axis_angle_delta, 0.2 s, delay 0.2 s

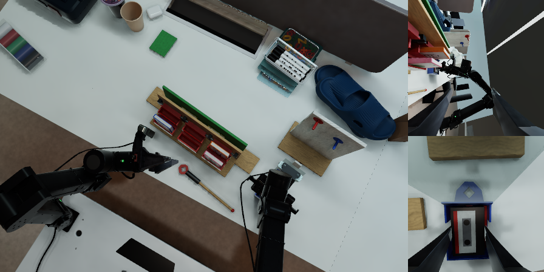R 398 -241 32, 35 -8 -93, -16 -99 2, 54. L 306 65 208, 47 -86 20, -10 17 98, 72. Camera 248 -73 1126, 17 10 -98, 48 -87 0

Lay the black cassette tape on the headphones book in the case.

right position: -0.1 -0.1 -0.1; gripper: 6.5
left position: 0.0 0.0 0.0; rotation: -0.40 -0.62 0.67 0.1; gripper: 7.3
